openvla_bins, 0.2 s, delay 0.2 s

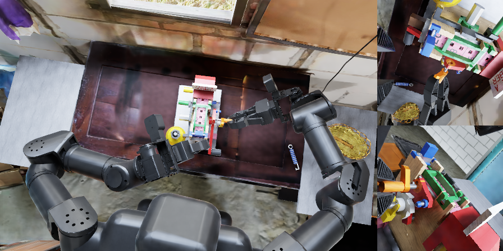R 151 -11 1220, -90 30 30, 9 -56 82, 14. L 40 68 1099, 60 -12 79, 72 -36 -59, 37. Camera 1376, 0 -19 -98

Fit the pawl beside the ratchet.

126 128 128 128 128 128 0 128 128 128 128 128 128 101
